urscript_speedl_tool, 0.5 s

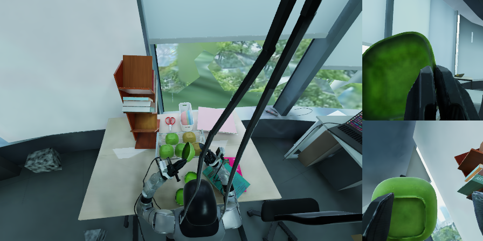R 91 675 414, -62 -73 29, 2 36 93, 69. L 9 653 337, 79 -51 33, 36 -5 -93, 2. Camera 1021, -1 74 67, 100 1 0

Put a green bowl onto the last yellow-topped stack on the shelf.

speedl(in_tool([0.010, -0.027, -0.003, -0.11, 0.35, 0.13]), a=5) # right
rq_move(46) # right
speedl(in_tool([0.023, -0.013, 0.056, 0.18, 0.30, -0.15]), a=5) # left
rq_move(255) # left
